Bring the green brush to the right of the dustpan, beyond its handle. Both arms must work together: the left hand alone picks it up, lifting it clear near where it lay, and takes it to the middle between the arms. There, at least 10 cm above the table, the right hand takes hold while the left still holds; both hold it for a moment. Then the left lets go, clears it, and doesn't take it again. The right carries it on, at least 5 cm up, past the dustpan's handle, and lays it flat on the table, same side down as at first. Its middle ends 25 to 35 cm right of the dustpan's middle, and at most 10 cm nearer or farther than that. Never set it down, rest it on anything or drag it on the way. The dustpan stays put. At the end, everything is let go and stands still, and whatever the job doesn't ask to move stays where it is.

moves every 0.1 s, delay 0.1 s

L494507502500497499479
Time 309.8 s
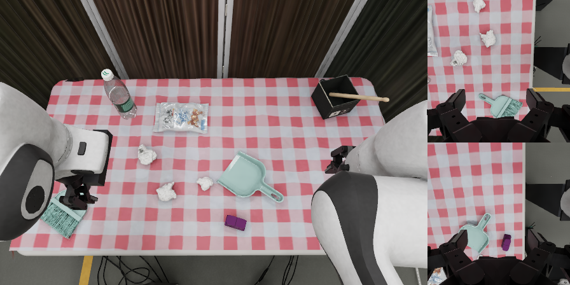C567 R559646282499600501495501400085e554564163 L435646290502600503497503400085e429564170

L488514503501493498479
L481524505502489496482
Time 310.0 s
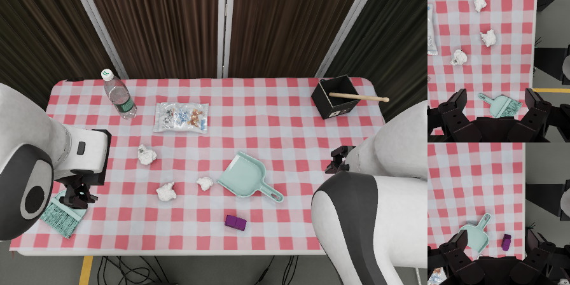C567 R559646282499600501495501400085e554564163 L433648291503600504502504400072e429564170

L479527506502487496491
L478528506502486495500
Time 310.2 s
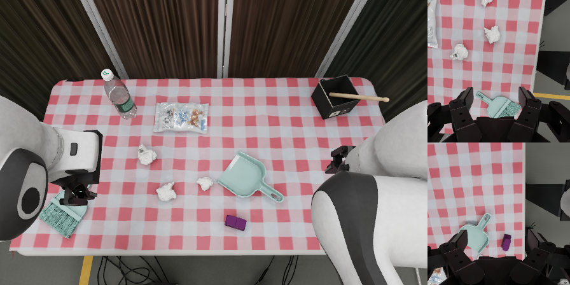C567 R559646282499600501495501400085e554564163 L428654292505600506512505401064e430563172

L479527507502486495500
L479527507502485495500
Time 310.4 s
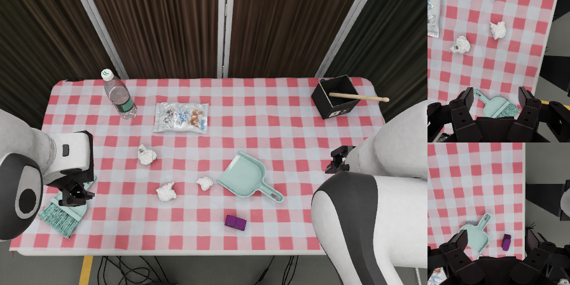C567 R559646282499600501495501400085e554564163 L424659293508599508522506403063e430562174

L479527507502485495500
L478526507502485495500
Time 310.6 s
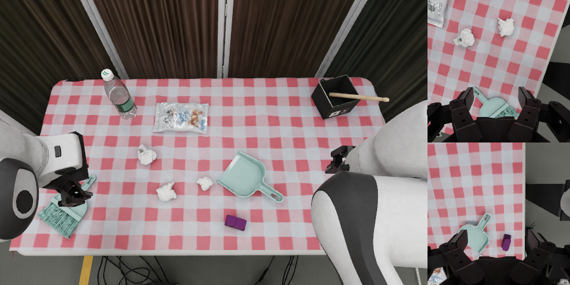C567 R559646282499600501495501400085e554564163 L419665294511599510533506406063e430561177

L478526507502484495500
L478527506502484495500
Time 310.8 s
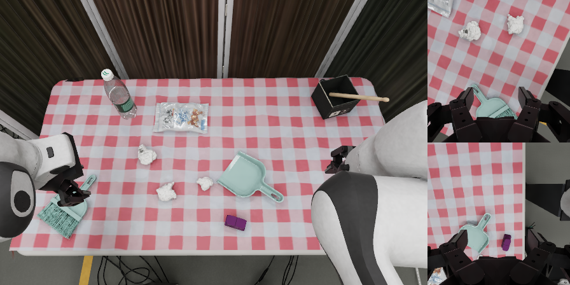C567 R559646282499600501495501400085e554564163 L415670295513598513545506411063e430559182

L479527507502484495500
L479528506502484495500
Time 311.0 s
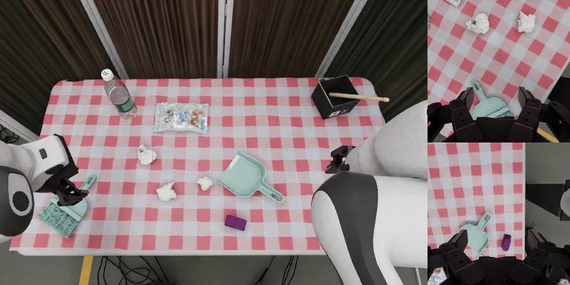C567 R559646282499600501495501400085e554564163 L410675297515598516555505417063e429558187

L479527507503485495500
L480528507503485495500
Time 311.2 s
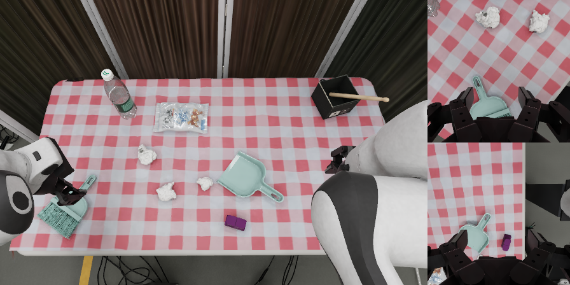C567 R559646282499600501495501400085e554564163 L406681298516597519565504424063e427557193

L481529507502485495500
L482530506502486496500
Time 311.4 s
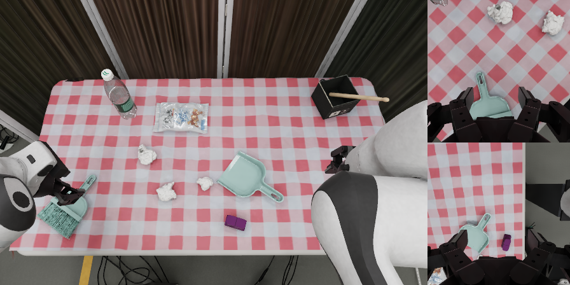C567 R559646282499600501495501400085e554564163 L402687299517596523573503432063e425556200

L483528507502488496500
L490518505502493498500
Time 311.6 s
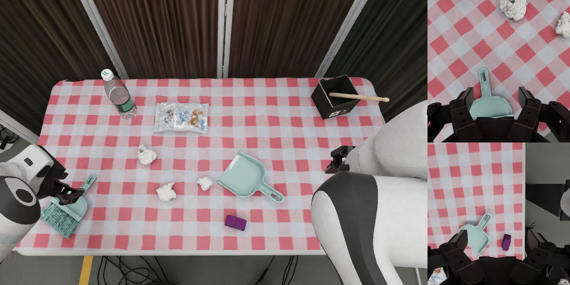C567 R559646282499600501495501400085e554564163 L398693300517595525580502439063e423556207

L492514505501495498500
L492513504501494498500
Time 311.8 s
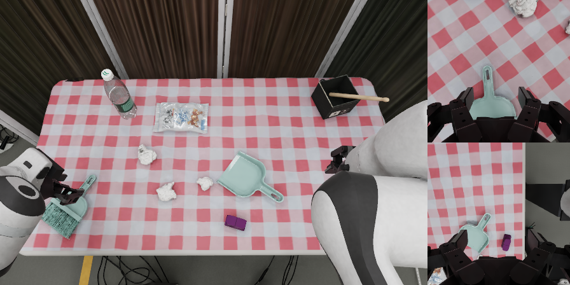C567 R559646282499600501495501400085e554564163 L397695301517595527582501442063e422556212

L490517502501494498500
L492515503501496499500
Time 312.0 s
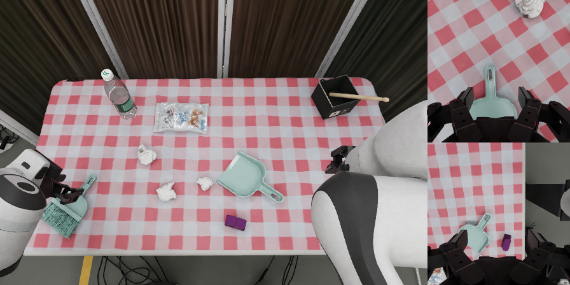C567 R559646282499600501495501400085e554564163 L394699300517594528584500446063e422557216

L497506504
L496506502
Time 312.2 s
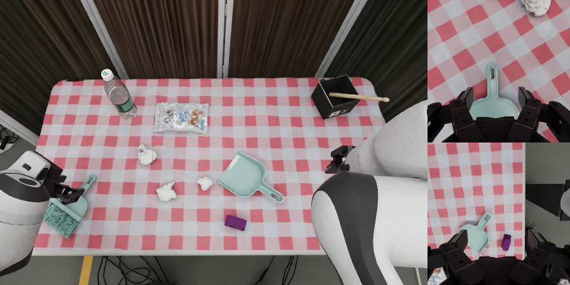C567 R559646282499600501495501400085e554564163 L393701301517594529585500447063e422557219

L497506501
L497509501
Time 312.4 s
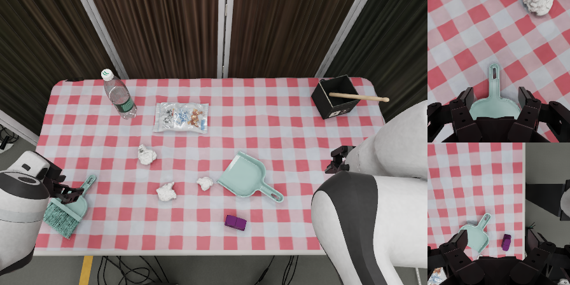C567 R559646282499600501495501400085e554564163 L393701301518594529585500447063e422557222

L497508502
L497507502
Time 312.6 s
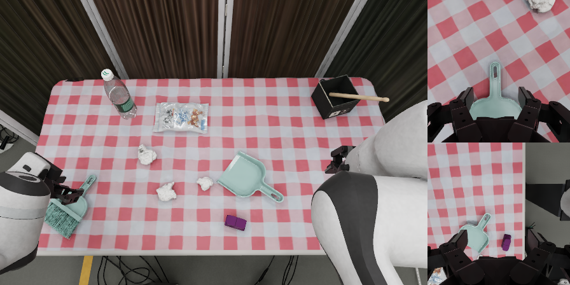C567 R559646282499600501495501400085e554564163 L392703301517594529585500447063e423558224

L496507501
L497505501
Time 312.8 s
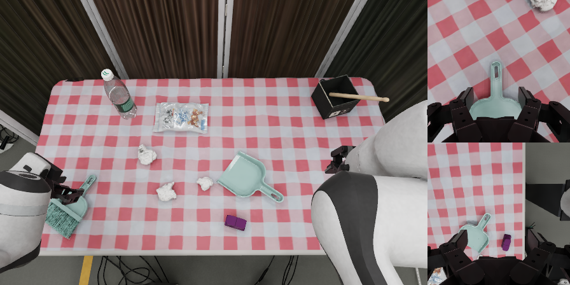C567 R559646282499600501495501400085e554564163 L392704301518594529585500447063e423558226

L499502501
hold
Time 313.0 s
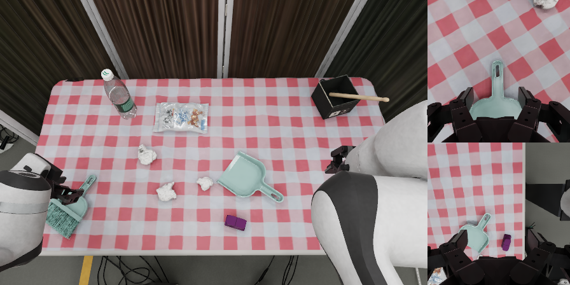C567 R559646282499600501495501400085e554564163 L391705302517594529585500447063e423558227

hold
hold
L502508501500499500488
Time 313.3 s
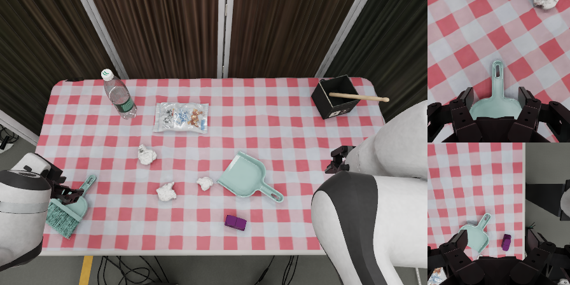C567 R559646282499600501495501400085e554564163 L391705302518594529585500447063e423559227

L503517502500499500488
L503523502499500500491
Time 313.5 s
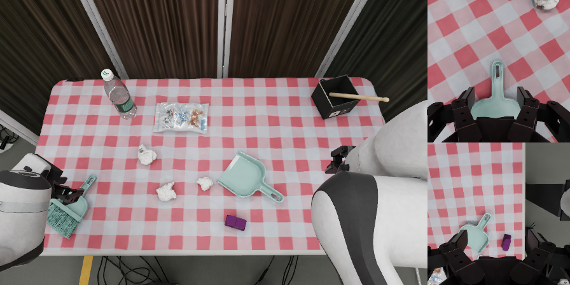C567 R559646282499600501495501400085e554564163 L392708301518594529585500448051e424560231

L501519503
L500512502
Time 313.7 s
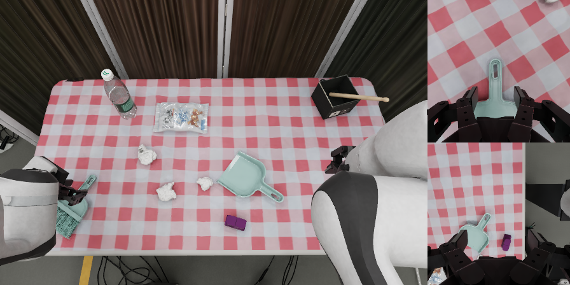C567 R559646282499600501495501400085e554564163 L393712302518594528585500448051e425561236

L500509500
L501507500
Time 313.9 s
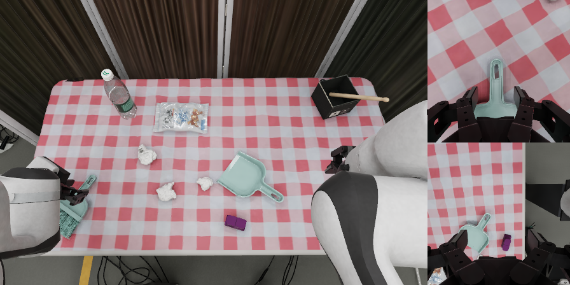C567 R559646282499600501495501400085e554564163 L393714302518594528585500448051e425562238

L500506502
L499506501
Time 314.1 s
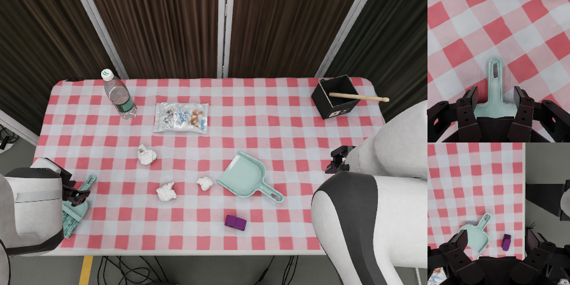C567 R559646282499600501495501400085e554564163 L393715302518594528585500448051e425563240

L499508500
L500509500
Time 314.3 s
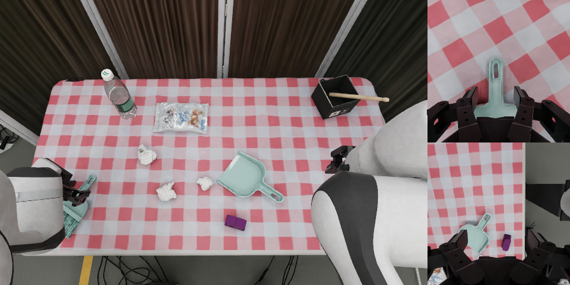C567 R559646282499600501495501400085e554564163 L392716302518594528585500448051e425564241

L500506501
L500504500500500500460
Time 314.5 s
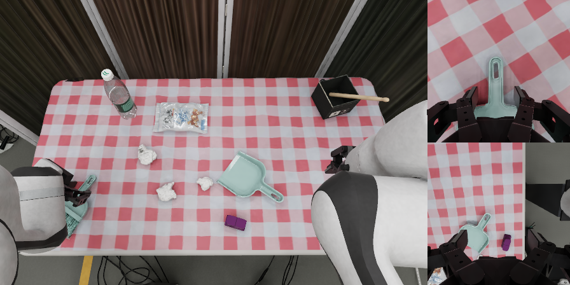C567 R559646282499600501495501400085e554564163 L393718302518594528585500448051e425564243

L500502501501500500460
L500502501501500500460
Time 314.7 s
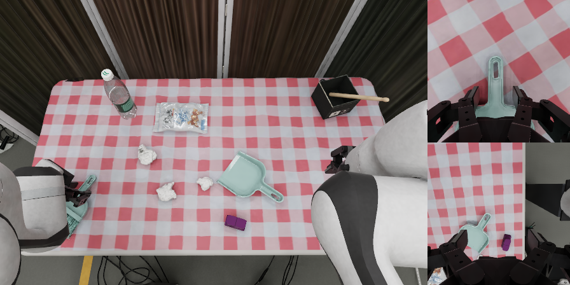C567 R559646282499600501495501400085e554564163 L393718302518594529585500448038e425565243

L500502500500500500462
L499501500499500500471
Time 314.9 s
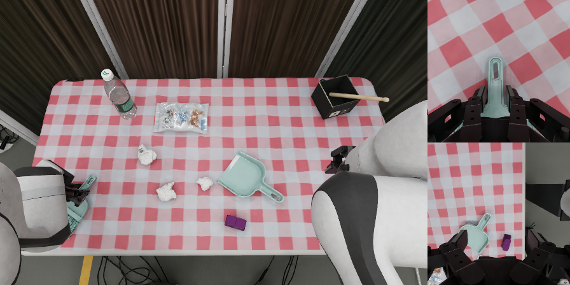C567 R559646282499600501495501400085e554564163 L393718302518594529585500448023e425565243

L500501500499500500477
L500501500500500500477
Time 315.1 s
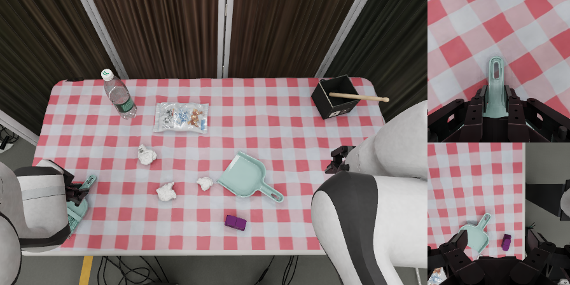C567 R559646282499600501495501400085e554564163 L393718302518594529585500448023e425565244

L500501500500500500477
hold
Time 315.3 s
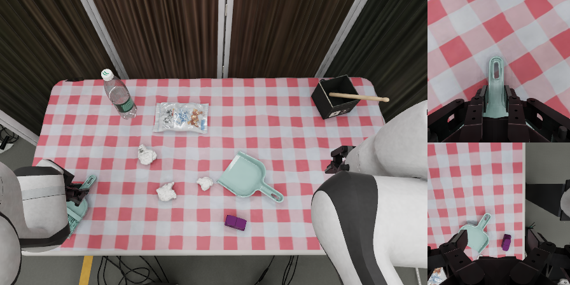C567 R559646282499600501495501400085e554564163 L393718302518594529585500448023e425565244

hold
hold
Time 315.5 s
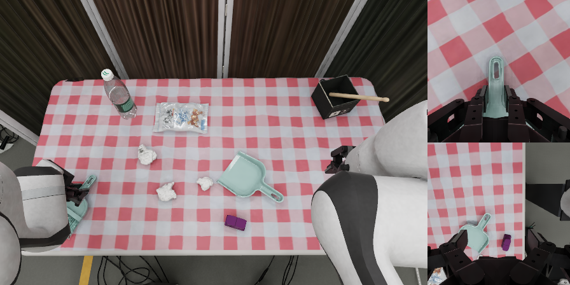C567 R559646282499600501495501400085e554564163 L393718302518594529585500448023e425565243

L500492500
L500482500
L500468500
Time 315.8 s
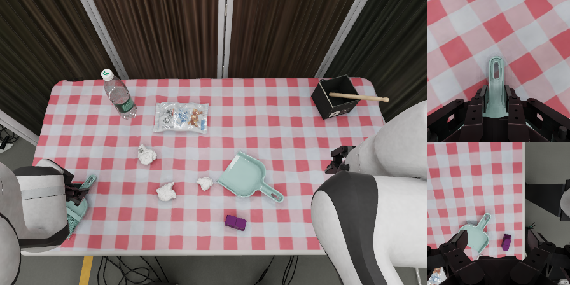C567 R559646282499600501495501400085e554564163 L392716303518594528585500448023e425563240

L501462498500501500490
L502467497
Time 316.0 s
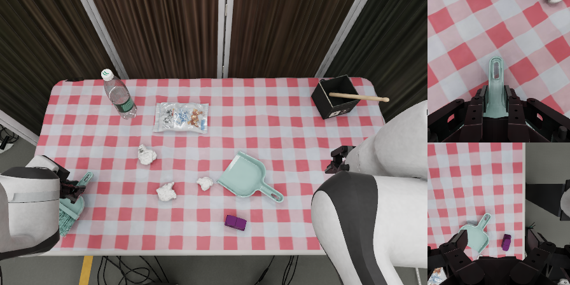C567 R559646282499600501495501400085e554564163 L392708303518594529585500447023e424560232

L507469497500505500490
L511468497500508500490
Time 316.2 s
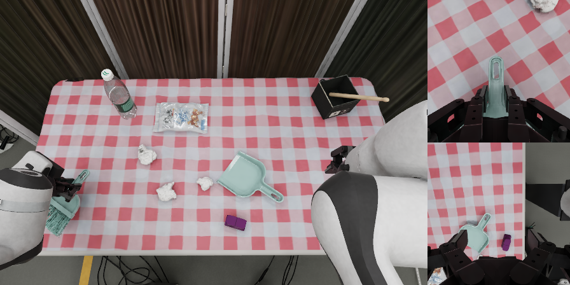C567 R559646282499600501495501400085e554564163 L393702303518594528583501445023e422558223

L512467498500508499490
L516471497500507500490
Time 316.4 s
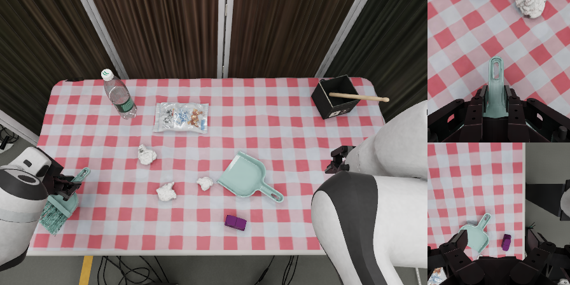C567 R559646282499600501495501400085e554564163 L396695303520594527580500440023e422556214

L523477498499508500490
L532482498500509500490
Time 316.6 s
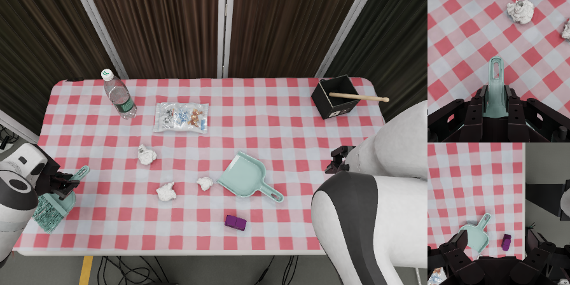C567 R559646282499600501495501400085e554564163 L400690302522594526576500435023e422556207

L531485498500509500490
L532491497500509500490
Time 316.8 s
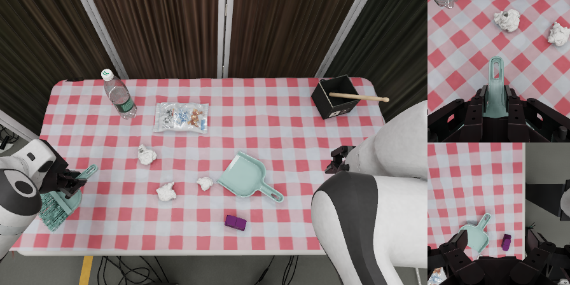C567 R559646282499600501495501400085e554564163 L406687302524594524571500430023e422556203

L535494498500509500490
L535496500500509500490
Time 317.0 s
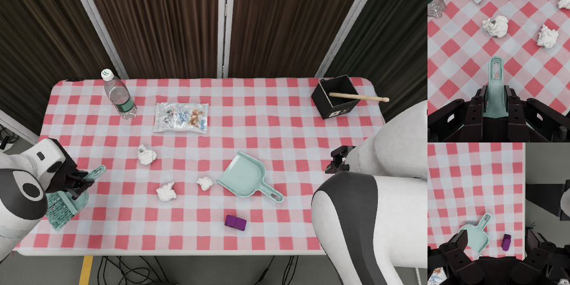C567 R559646282499600501495501400085e554564163 L414686302525594522566500425023e423556201

L535498499500509500490
L535498499500509500490
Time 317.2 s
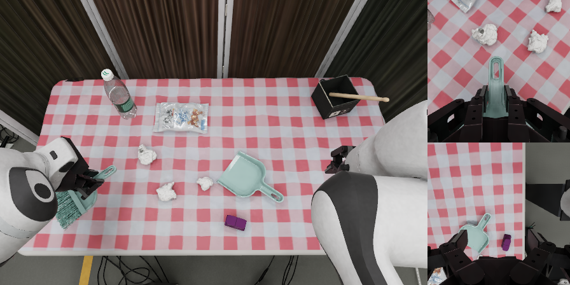C567 R559646282499600501495501400085e554564163 L421686302526594520561500421023e423556200

L535497499501509499490
L535497499501509499490
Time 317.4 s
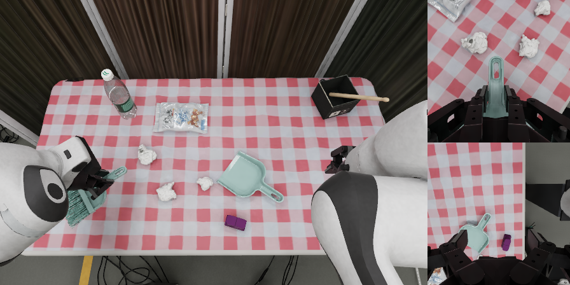C567 R559646282499600501495501400085e554564163 L428686302528594518555500417023e424556200

L535498498500510499490
R493503503500500502470 L535498499500510500490
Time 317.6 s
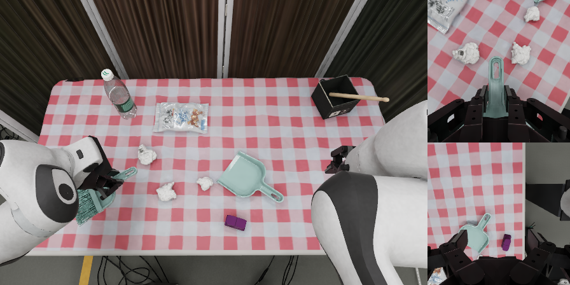C567 R559646282499600501495501400085e554564163 L435686302529594516549500413023e424556200

R486506507500500504470 L535497500500510499490
R476511512500499508474 L535498500501510499490
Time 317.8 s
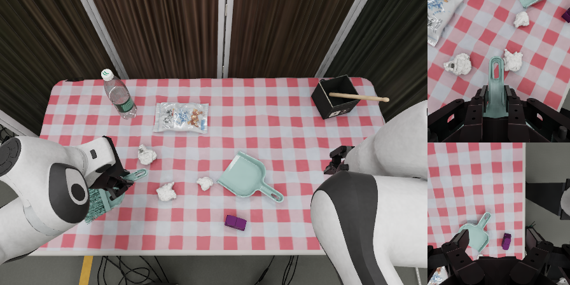C567 R557647283496600501495501400073e555564164 L442685302530594514542500409023e424556200

R473513514500499509483 L534499500500509499490
R472513515500499510492 L534499500500509500490
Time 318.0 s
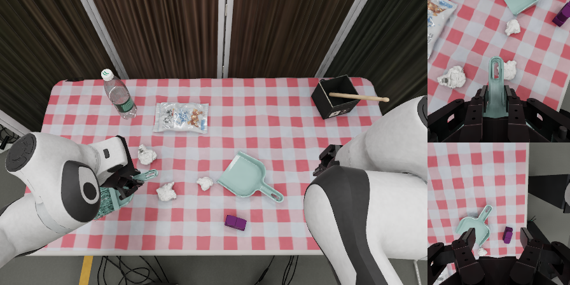C567 R551650286489599501496500400056e556562167 L449685301532594512536500407023e425556202

R472512515501500510500 L534498501500509500490
R472512515501500511500 L535497500500509500490
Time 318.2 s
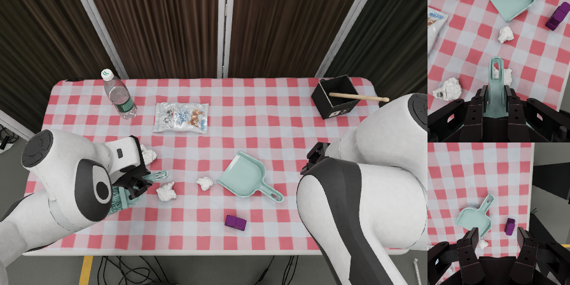C567 R545652288483598501496500400055e557561171 L456685301532594509529500404023e426556203

R472512514500499512500 L534498500500509499490
R472513514500499512500 L534498500500509499490
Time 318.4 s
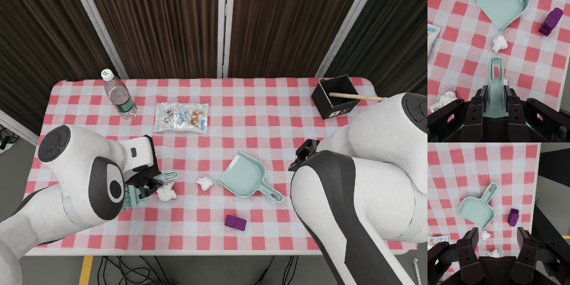C567 R539655291475597501496500400055e559559175 L463684301532594507522500403023e427555205

R472512515501499511500 L535498500500509499490
R472513514501499511500 L535498500500509500490
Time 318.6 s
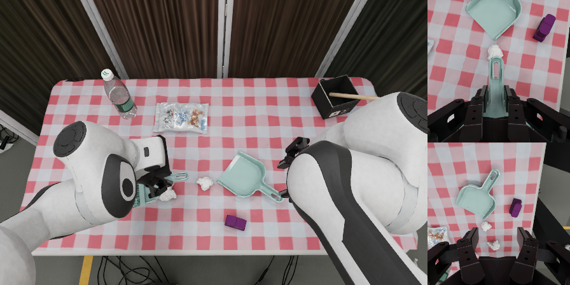C567 R534657294467594501497500400055e560558180 L470684301533594505516500401023e428555207

R472513513500499511500 L535498500500509500490
R474515513500500511500 L534498500500508500490
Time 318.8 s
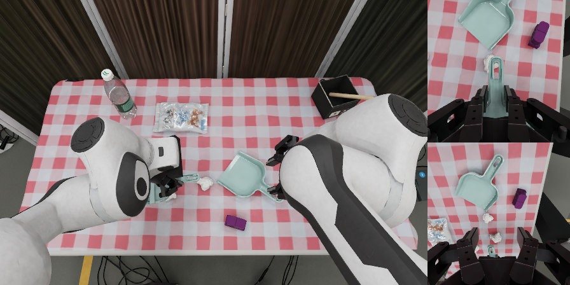C567 R528660296460591501498500400055e560557185 L477684301533594503509500400023e430555210

R475515512500500509500 L532498500500507499490
R484510507501500506500 L520498500501504499490
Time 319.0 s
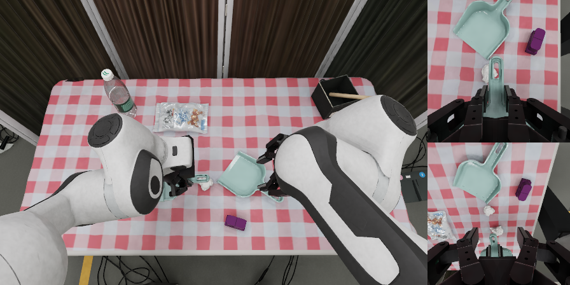C567 R523663298454589501497500400055e560556190 L484684301533594501503500400023e432556212

R487509506501499504500 L516499500500503499490
R488509505501500504500 L515499500500503500490
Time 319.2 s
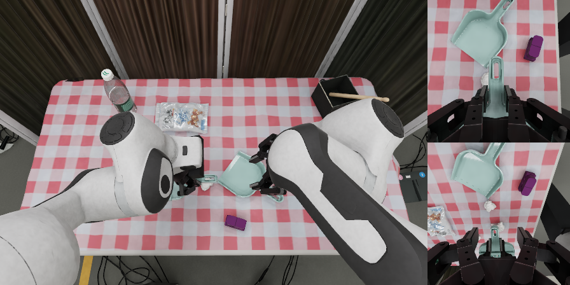C567 R521665299451587501498500400055e560556193 L487684301534594500502500400023e433556213

R487512505500500504500 L520498500500503500490
R490511505500500503500 L516499501
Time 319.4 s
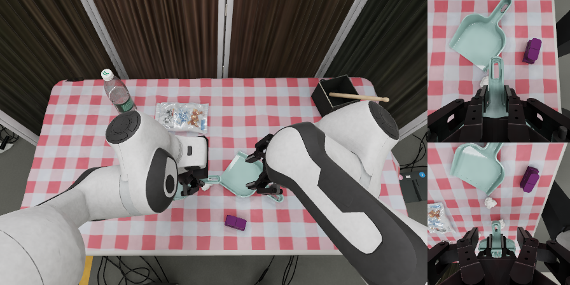C567 R518667300449586501498500400055e560556195 L491683301533594499499499400023e434556214

R495504503 L506499500
R496503502 L505499500
